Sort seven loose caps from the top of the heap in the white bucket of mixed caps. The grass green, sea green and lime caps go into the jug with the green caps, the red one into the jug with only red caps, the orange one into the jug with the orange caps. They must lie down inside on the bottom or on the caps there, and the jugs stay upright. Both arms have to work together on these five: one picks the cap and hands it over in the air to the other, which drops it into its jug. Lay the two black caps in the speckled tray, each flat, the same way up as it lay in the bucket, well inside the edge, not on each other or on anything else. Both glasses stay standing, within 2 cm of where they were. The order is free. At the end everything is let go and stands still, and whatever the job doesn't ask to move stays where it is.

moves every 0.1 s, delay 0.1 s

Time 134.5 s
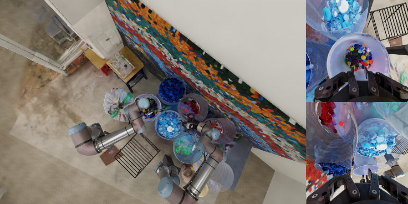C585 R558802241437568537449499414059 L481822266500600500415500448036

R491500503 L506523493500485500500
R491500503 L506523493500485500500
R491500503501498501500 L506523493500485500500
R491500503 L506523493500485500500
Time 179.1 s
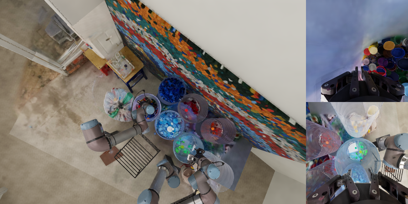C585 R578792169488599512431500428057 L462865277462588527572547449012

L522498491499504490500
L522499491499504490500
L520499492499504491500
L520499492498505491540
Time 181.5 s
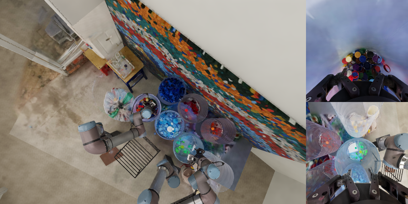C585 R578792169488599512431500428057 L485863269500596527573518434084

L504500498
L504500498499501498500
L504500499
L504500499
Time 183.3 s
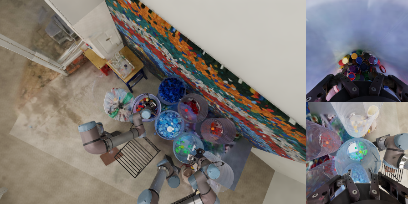C585 R578792169488599512431500428057 L488864267506596526572514432084

L500524506
L500520505
L500519505
L500518505
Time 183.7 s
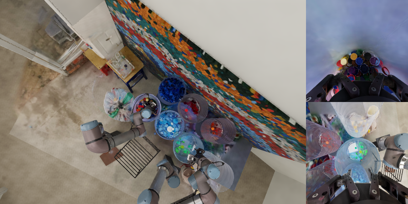C585 R578792169488599512431500428057 L488869268506596526572514432084

L500516504
L500515504
L500511504500498500500
L499508504500495500500
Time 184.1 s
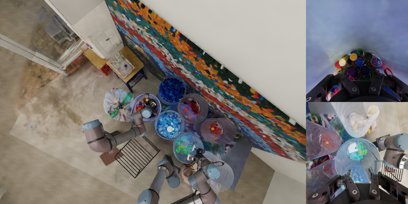C585 R578792169488599512431500428057 L488872269506596526572514432084

L498505504500490500500
L497503505500485500500
L498501505500484500500
L498501504500485500500
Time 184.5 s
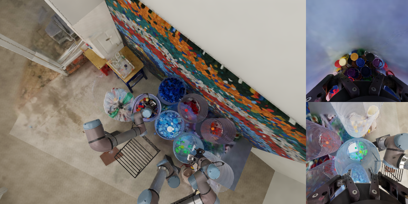C585 R578792169488599512431500428057 L488874270504596527576514437084

L499500504500489500500
L500501504500493500500
L501501506500496501500
L502501508
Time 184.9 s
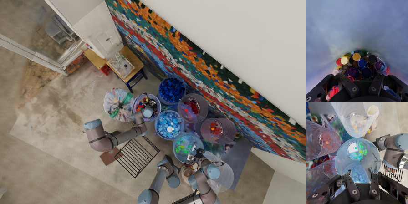C585 R578792169488599512431500428057 L488874271502596527582514445084

L503500509500498501500
L504500510
L504500509
L503501508
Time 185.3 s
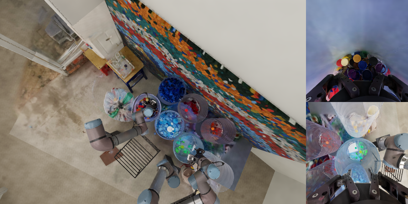C585 R578792169488599512431500428057 L488874272501596527583514446084

L503501506500501500500
L503501504500504500500
L505501503500511500500
L507500502500517500500
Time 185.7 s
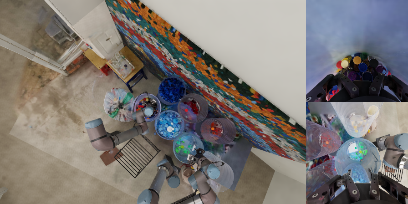C585 R578792169488599512431500428057 L489874274501596527582514445084

L508501502500522500500
L509501501500524500500
L508501500500522500500
L507501500500519500500
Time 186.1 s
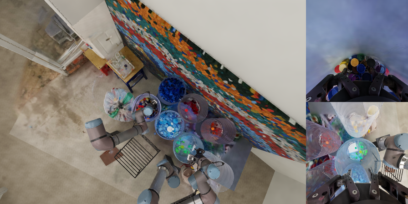C585 R578792169488599512431500428057 L491873274506596526572514432084

L504502500500513500500
L502502501500508500500
L501497501500504500500
L500493501
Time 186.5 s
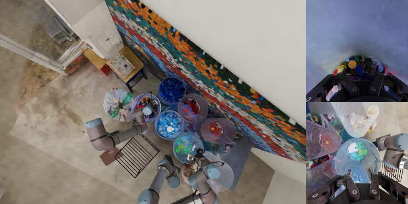C585 R578792169488599512431500428057 L493873274509596525563514424084

L500487501
L500482501
L503481497500502497460
L505482492501504494460
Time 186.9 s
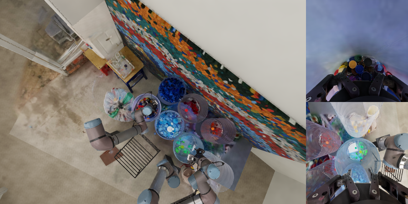C585 R578792169488599512431500428057 L493872274510596525562514423084

L507484488501507491460
L509485484502509488490
L510486483502510487463
L509487483502510487477
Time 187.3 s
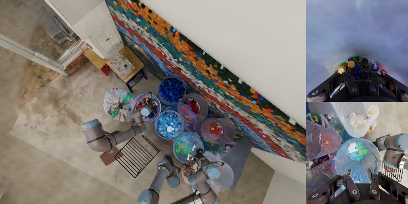C585 R578792169488599512431500428057 L494867271517595525559510420053

L507490487501508491491
L504493491501505494493
L502496495500503497500
L501498498
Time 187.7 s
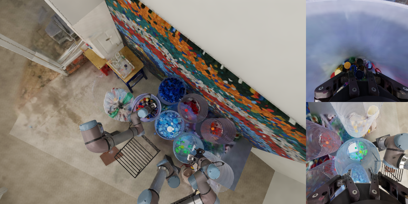C585 R578792169488599512431500428057 L496865268527593525554507416037

hold
hold
hold
hold
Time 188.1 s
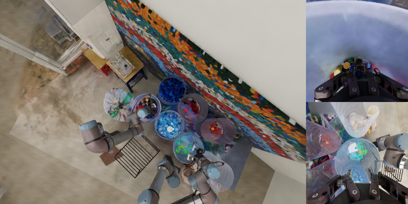C585 R578792169488599512431500428057 L496864268528593524554506416037

hold
L505501504
L510502507500498499500
L515503510499497499500
L518504512499497499500
L516504511499497499500
L513509509
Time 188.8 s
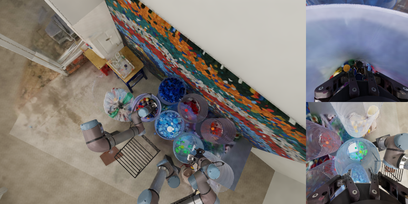C585 R578792169488599512431500428057 L499865270529593525555505417037

L511514508
L509517506
L508518506
L506516505
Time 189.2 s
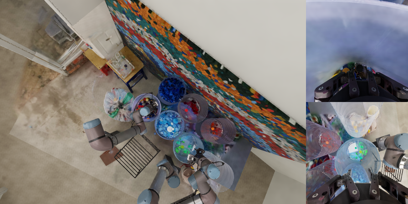C585 R578792169488599512431500428057 L502867272529593525556505417037

L505514504
L502510501
L500507499
L499504498
